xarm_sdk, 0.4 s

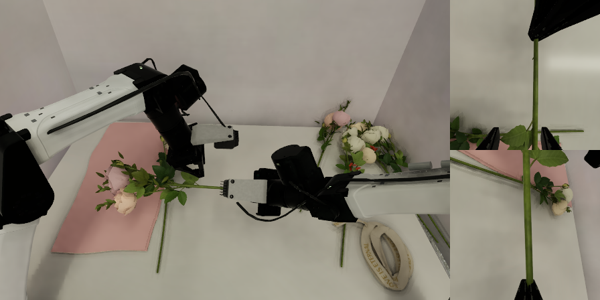R 312 -34 147, 55 62 -56, 75 -6 66, 4. L 328 73 206, 4 -39 -92, -100 -2 -4, 38. Camera -156 16 691, 75 0 -66, 1 -100 1
right.set_servo_cartesian([312.5, -34.3, 147.0, 130.4, -29.5, 115.7])
right.set_gripper_position(38)
left.set_servo_cartesian([328.0, 73.4, 206.4, -177.5, -22.8, -89.8])
left.set_gripper_position(348)

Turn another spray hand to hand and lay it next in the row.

right.set_servo_cartesian([314.4, -35.2, 144.1, 130.6, -29.3, 115.3])
right.set_gripper_position(0)
left.set_servo_cartesian([318.9, 72.0, 205.0, -179.4, -22.3, -90.6])
left.set_gripper_position(346)
